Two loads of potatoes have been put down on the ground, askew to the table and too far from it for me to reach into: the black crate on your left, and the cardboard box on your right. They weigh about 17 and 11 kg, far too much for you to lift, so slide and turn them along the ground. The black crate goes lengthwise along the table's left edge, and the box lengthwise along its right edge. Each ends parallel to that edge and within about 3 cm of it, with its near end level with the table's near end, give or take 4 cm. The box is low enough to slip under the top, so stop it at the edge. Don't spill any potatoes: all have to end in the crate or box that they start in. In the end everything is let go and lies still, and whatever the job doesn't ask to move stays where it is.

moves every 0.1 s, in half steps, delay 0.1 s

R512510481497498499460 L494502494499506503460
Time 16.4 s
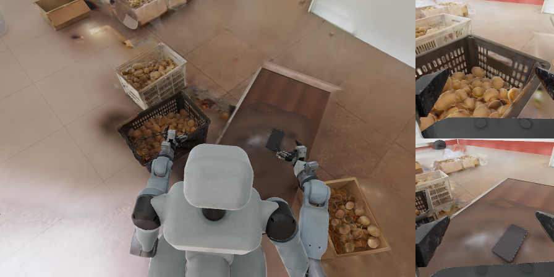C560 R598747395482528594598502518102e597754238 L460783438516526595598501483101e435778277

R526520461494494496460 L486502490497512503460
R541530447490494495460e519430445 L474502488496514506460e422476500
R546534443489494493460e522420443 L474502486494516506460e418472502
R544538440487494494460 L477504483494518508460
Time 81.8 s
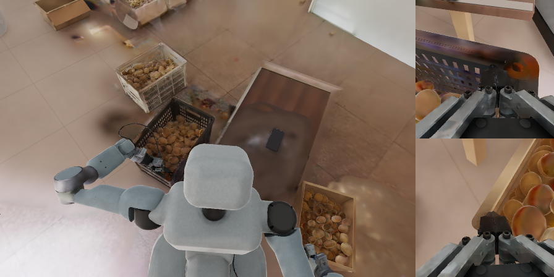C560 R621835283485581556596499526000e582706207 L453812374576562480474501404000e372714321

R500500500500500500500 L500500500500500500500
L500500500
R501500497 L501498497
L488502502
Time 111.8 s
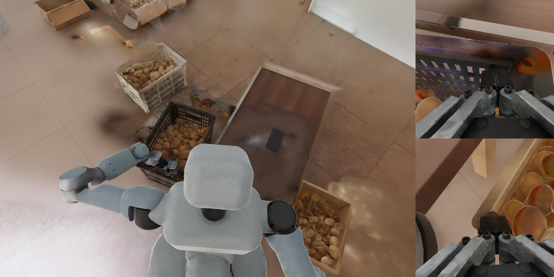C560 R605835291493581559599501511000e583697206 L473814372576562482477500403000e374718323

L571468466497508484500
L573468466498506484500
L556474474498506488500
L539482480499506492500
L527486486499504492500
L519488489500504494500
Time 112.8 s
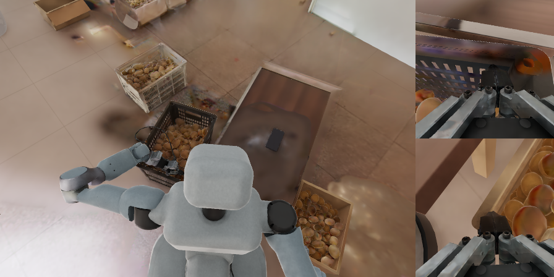C560 R605835291493581559599501511000e583697206 L474814372577562482477500403000e374718323

L498500501500500500500
L492502503
L493502505
L495500504
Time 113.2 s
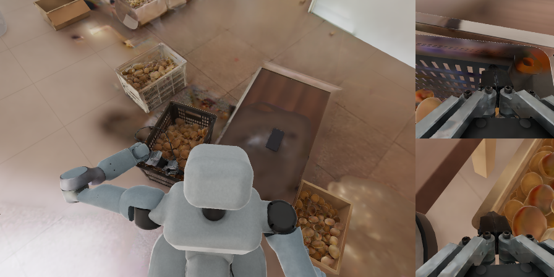C560 R605835291493581559599501511000e583697206 L473814372577562482477500403000e374718323

hold
hold
hold
hold
hold
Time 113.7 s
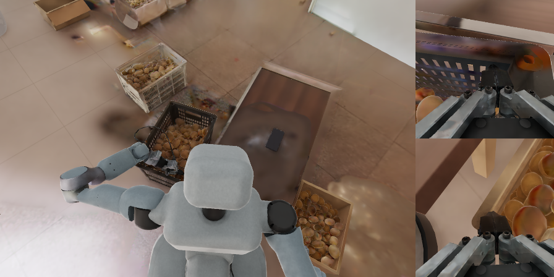C560 R605835291493581559599501511000e584697206 L473814372577562482477500403000e374718323

hold
R513486495 L491496505
R527470493 L482492510
R532446495 L481480513
R525430500 L483470512
R520430502 L489468510
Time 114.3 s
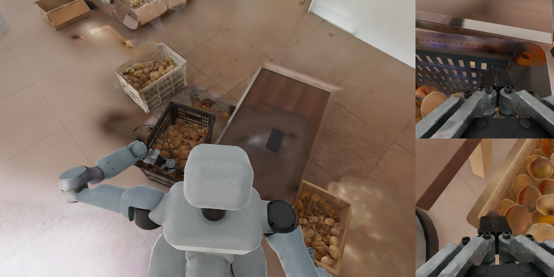C560 R608828289492581558599502511000e583691206 L470811374577561481477500403000e373717323

R520430495501500497540e462456494 L494468506
R519428489501500497540e451458494 L496466506
R522432486501502497540 L496466506
R524436483501500497540 L498466505
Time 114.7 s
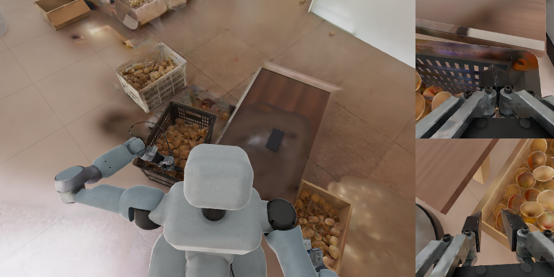C560 R611814287492581558599502511032e577681206 L469805375577561481477500403000e372714322

R521440482501500497540e457472498 L498470505
R520448480501500497540e449486495 L498472505
R519458487501500497536 L497478503
R518466491501500497522 L499482503
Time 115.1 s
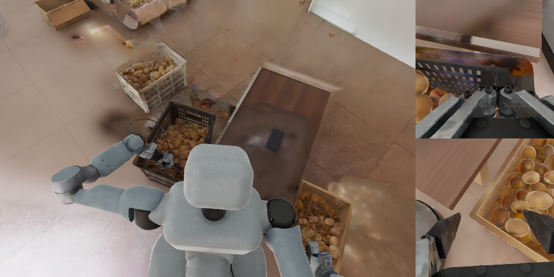C560 R613804283491581558599503512084e570675206 L469799375577561482477500403000e371712320

R514472493501500497511e469502496 L498486501
R511476494e464512494 L498488501
R513480500 L496490501
R511484500 L499492503
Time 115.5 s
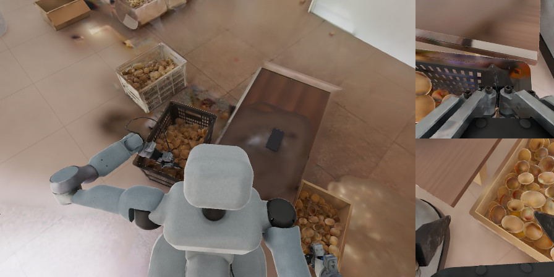C560 R614799281491581558599502512100e565674206 L469797375577561482477500403000e371711320

R510484499 L499492503
R509484497e477512495 L498492501
R509484497e473516495 L498492501
R511488502 L498494501
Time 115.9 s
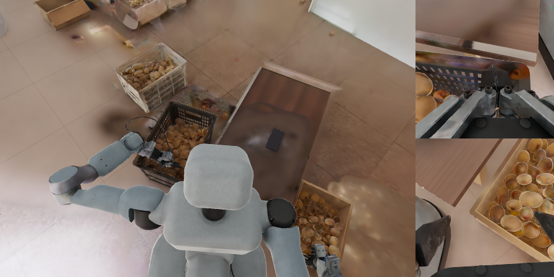C560 R615796279491581558599503512100e563674205 L468795376577561482477500403000e371710319

R510494503
R506498504
R506498504
R506498504
R505498502
R505498502
R504498501
hold
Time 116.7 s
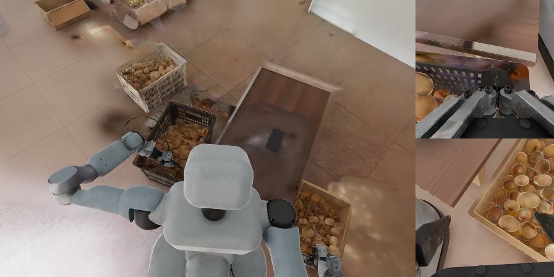C560 R616795280492581558599502512100e561675205 L468795376577561482477500403000e371710319

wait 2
L504502511503498501500e501504504
L515502543507496502500e508520516
L532502584513494500500e518546534
L549498625516490498500e532568548
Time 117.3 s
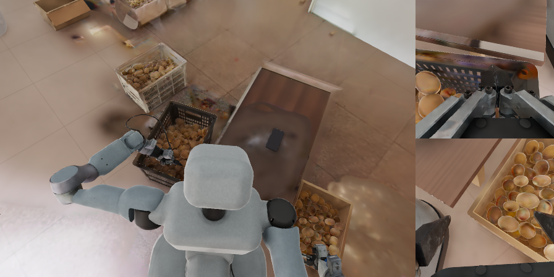C560 R616795280492581558599501512100e561675205 L470795381576563485478503402000e372713322

L559492655520482497500e545584556
L567480678521474493500e561598557
L567474684515468488500e574606554
L560472682509462484500e587610548
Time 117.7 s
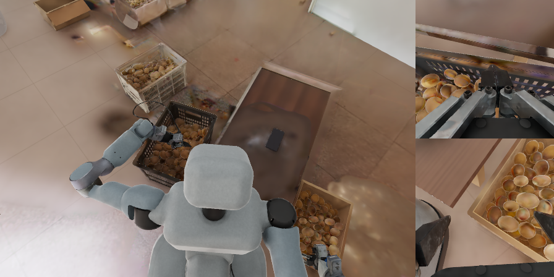C560 R616795280492581558599501512100e561675205 L483793413579562503492516402000e382730332

L548478672503456480500e596606536
L533492652496454478500e600600524
L520510627488454477500e601590515
L509524598483458476500e596576506
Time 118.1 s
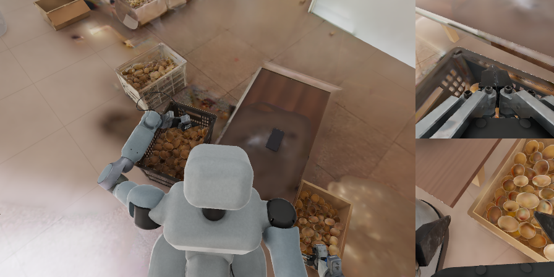C560 R616795280492581558599501512100e561675205 L492789445581551528523516404000e401750339

L503536569483466481500e583560500
L501538544484474484500e565544498
L500526525488484489500e542526498
L499516509494494496500e516510498
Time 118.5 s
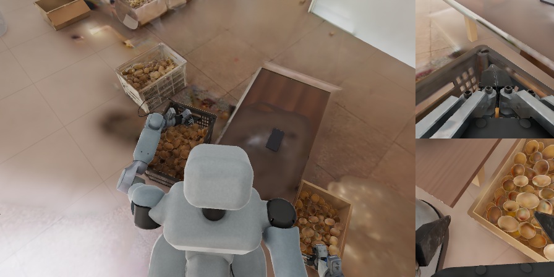C560 R616795280492581558599501512100e561675205 L494794458580545540544502410000e416761340

L499506503
hold
hold
hold
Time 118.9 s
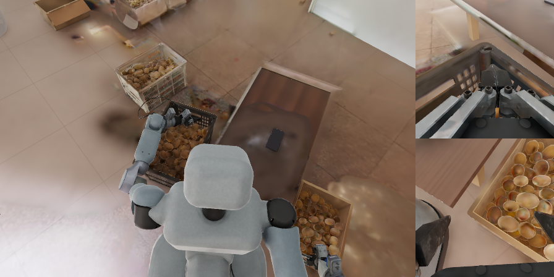C560 R616795280492581558599501512100e561675205 L493796459580545541545500411000e418762340

hold
L514514504
L525526510
L540542516
L543550521
L530536513
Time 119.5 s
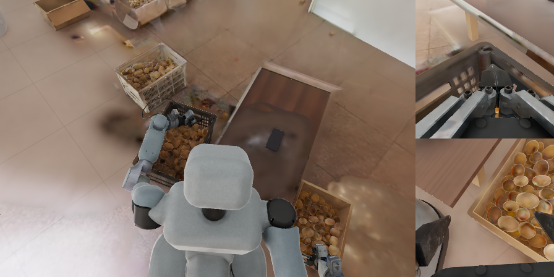C560 R616795280492581558599501512100e561675205 L499801461580545540545500411000e422763343

L529538515
L532546525
L531536515
L519536512
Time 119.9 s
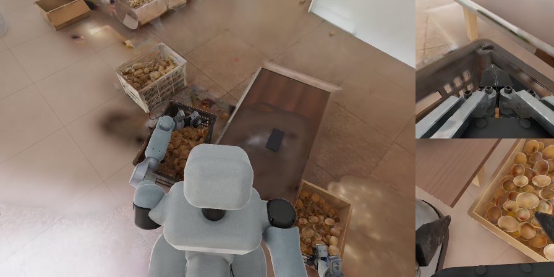C560 R616795280492581558599501512100e561675205 L506808464580544540545500411000e429763347

L517538519
L522532509
L515520499
L506506498
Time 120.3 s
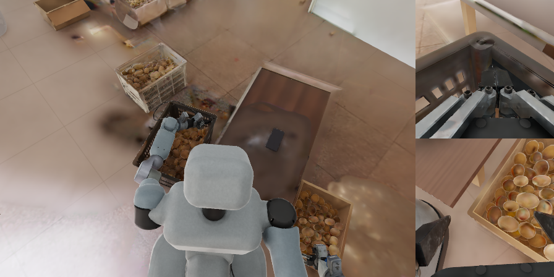C560 R616795280492581558599501512100e561675205 L510814466580545540545500411000e433762350

L508502497
L525500487500502500500
L540498475499506498500
L549492470501510496500e500500500
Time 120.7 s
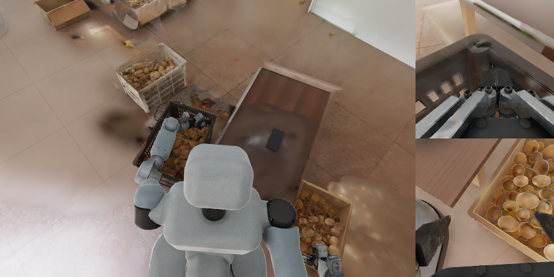C560 R616795280492581558599501512100e561675205 L512814466580545541545500411000e434763349

L563484463500514494500e503500501
L564484460500516494500
L564482460502516493500
L566482459502516493500
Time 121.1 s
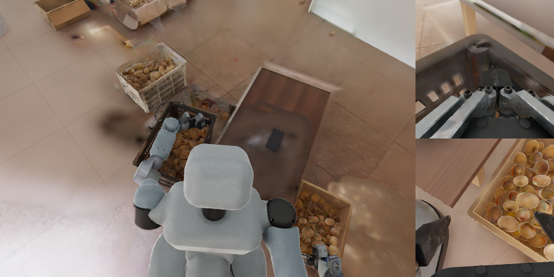C560 R616795280492581558599501512100e561675205 L512814466580545541545501411000e432762349

L566482459500516494500
L568482459499516492500
L568484459499516492500
L570484458499516492500
L570484458499516492500e505500502
L571484456499516492500e505498502
L571484456502516493500
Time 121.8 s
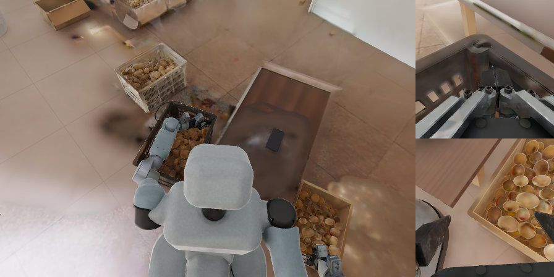C560 R616795280492581558599501512100e561675205 L512814466580545540545500411000e432762350

L572484457502516493500
L573484455500516494500
L573484455500516494500
L573484455499518492500
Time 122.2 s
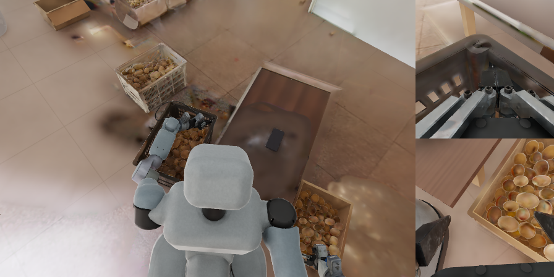C560 R616795280492581558599501512100e561675205 L512814466580545540545501411000e431761350

L575484454499518492500
L575486454499516492500
L575486454499516492500
L577484454499516492500e510502503
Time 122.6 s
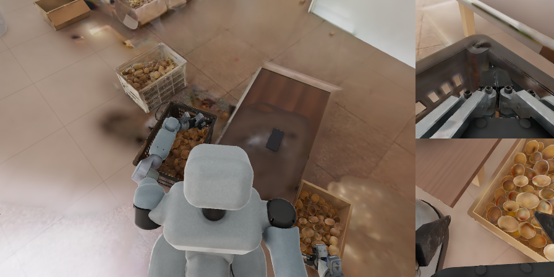C560 R616795280492581558599501512100e561675205 L512814466580545540544501410000e431761350

L578484451499518492500e510500503
L578486451500518494500
L578486451499518492500
L580486450499518492500
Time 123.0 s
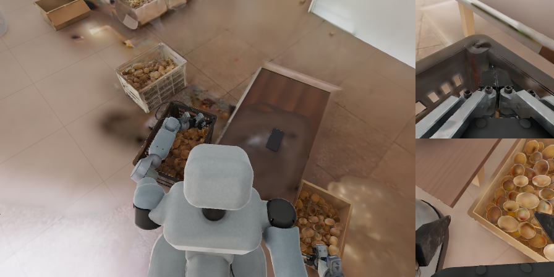C560 R616795280492581558599501512100e561675205 L512814465580545540544501410000e430760351

L580486450499518492500
L582486450499518492500
L582486450499518492500
L583486447499518492500
L585486446499518492500
L585486446499518492500
L585486446499518492500
L586486444499518492500e513502502
L569490456500514494500e507500502
L556496465499512496500
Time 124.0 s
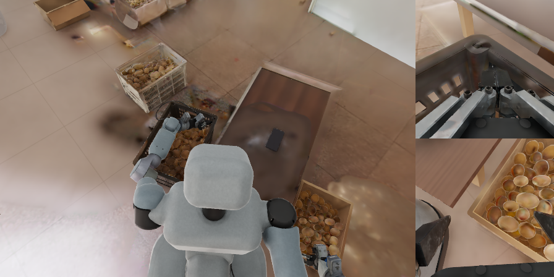C560 R616795280492581558599501512100e561675205 L513814465580545539543501410000e429760351

L543498472499510496500
L536500477499508496500
L531502480499506496500
L527502482499506498500
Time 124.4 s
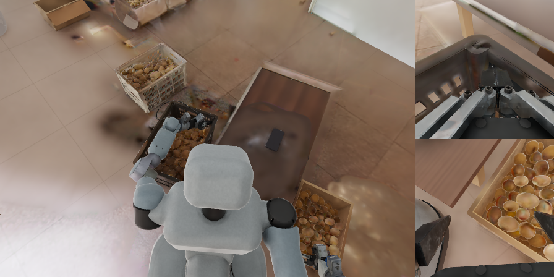C560 R616795280492581558599501512100e561675205 L513814465581545539543501410000e428759351

L522504486497504499500
L519506487
L514506491497502499500
L510506492
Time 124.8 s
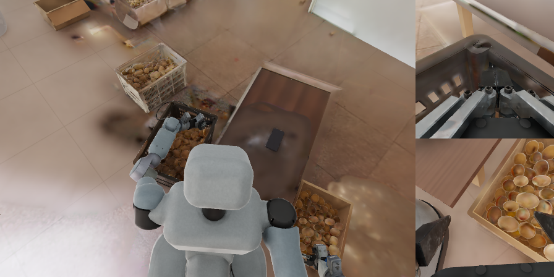C560 R616795280492581558599501512100e561675205 L513814465581545539543501410000e429759352

L508506493
L510506492
L510504492
L510502492
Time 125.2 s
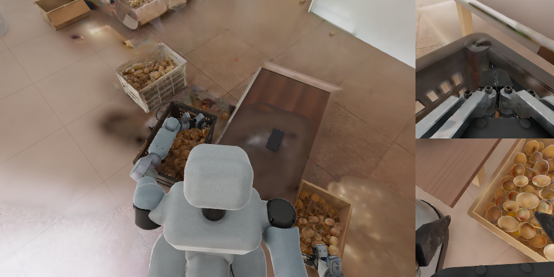C560 R616795280492581558599501512100e561675205 L513814465581545539543500410000e429759352

L510502492
L510502492
L509502495
L509502495
L509502495
L509502495
L508502493
L508502493
L509502495
L509502495
L508502493
L524496485500504500500
L539492478501506497500
L558482467502512493500
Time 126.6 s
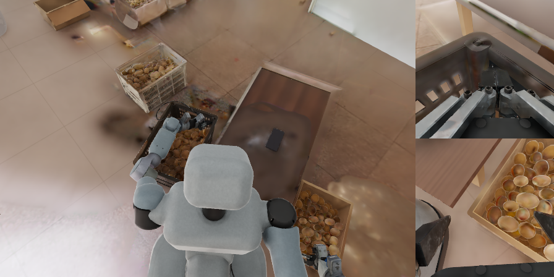C560 R616795280492581558599501512100e561675205 L513815465580545539543500410000e429759352

L576474456501516491500
L578472455501516491500
L581472452500518489500
L581472452500518489500
L581474452501518491500
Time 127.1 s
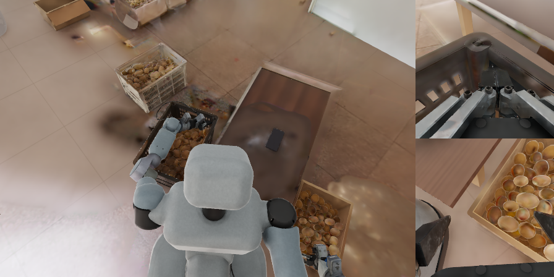C560 R616795280492581558599501512100e561675205 L514814465580545539543501410000e429759351

L579474455501516491500
L581474452501518491500
L581476452501518491500
L579476455501516491500
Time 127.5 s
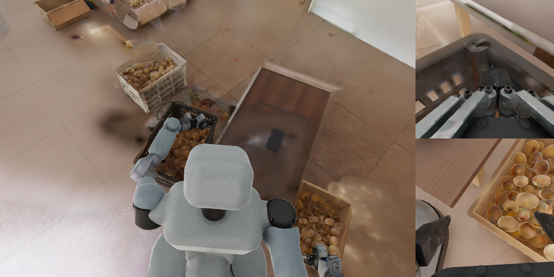C560 R616795280492581558599501512100e561675205 L514814464581545538542501409000e429759351

L579476455501516491500
L581476452501518491500
L581478452500518489500
L581478452500518489500
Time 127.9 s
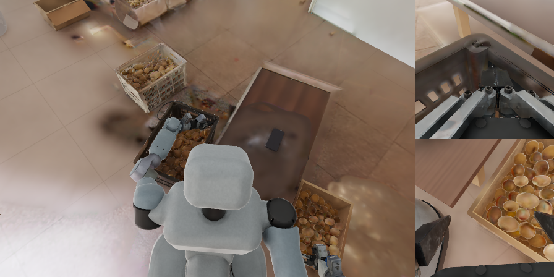C560 R616795280492581558599501512100e561675205 L515814463581545538541501409000e429759351

L583478452499518492500e513500506
L584478451499516492500e512500504
L583480452499516492500
L500500500500500500500
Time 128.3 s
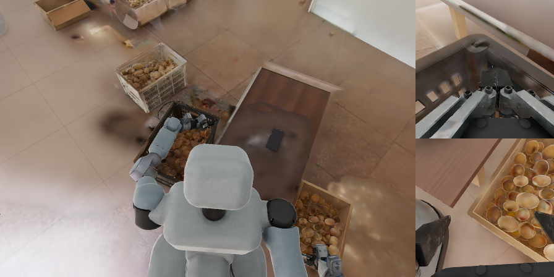C560 R616795280492581558599501512100e561675205 L516814462582544535539500408000e428759352

L500500500500500500500
L506496500
L503494503
L503496503
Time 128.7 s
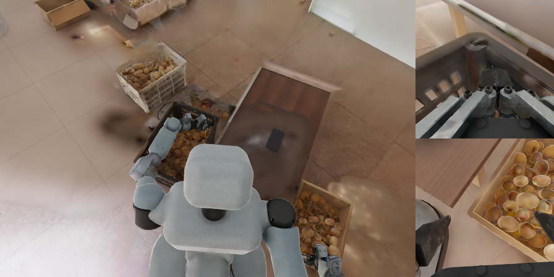C560 R616795280492581558599501512100e561675205 L516814462582545535539500408000e429759352

L503496503
L503496501
L503494501
L503494501
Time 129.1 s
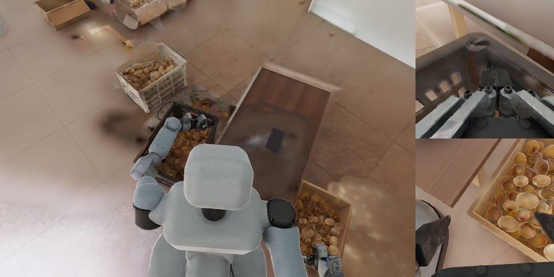C560 R616795280492581558599501512100e561675205 L516814462582545535539500408000e429759352

L521490488501502497500
L541486477501504496500
L556478467500510494500
L574468457501516491500
L575468454503518490500
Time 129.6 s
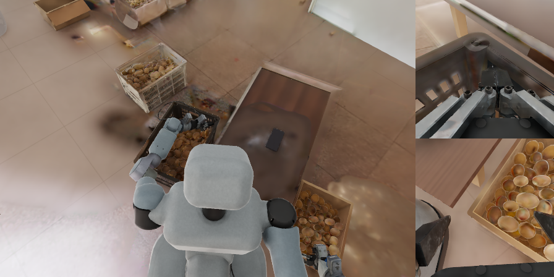C560 R616795280492581558599501512100e561675205 L516814462582545536540500409000e428759352

L576468452503518490500
L578468451501518491500
L577468454501518491500
L575472454501516491500
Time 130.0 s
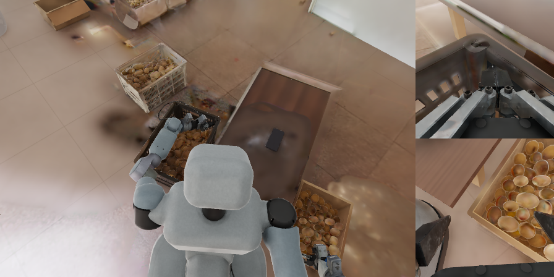C560 R616795280492581558599501512100e561675205 L517814461582545535539500408000e428759351

L500500500500500500500
L500500500
L501498502
L501496502
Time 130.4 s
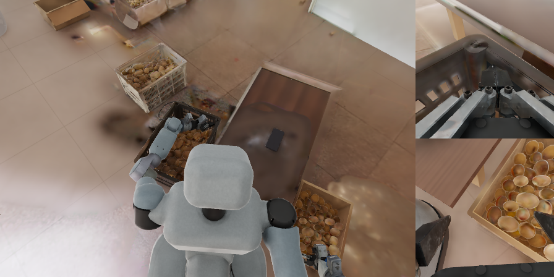C560 R616795280492581558599501512100e561675205 L517813461583545534538501408000e428759351

hold
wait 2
L519494489499504498500
L537490478499506496500
L552480467500510494500
